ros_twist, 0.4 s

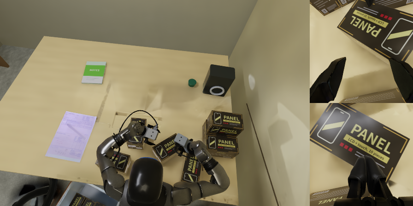R 253 -134 107, 21 57 -79, 92 -39 -3, 0. L 293 -17 118, -1 -70 -71, -91 30 -28, 67. Camera -100 -15 1121, 53 2 -85, 8 -100 2

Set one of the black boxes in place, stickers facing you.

right_twist: {linear: {x: -0.056, y: -0.005, z: 0.000}, angular: {x: 0.03, y: 0.02, z: 0.06}}
right_gripper: {position: 0.000}
left_twist: {linear: {x: 0.022, y: -0.039, z: -0.005}, angular: {x: 0.29, y: -0.24, z: -0.55}}
left_gripper: {position: 0.066}
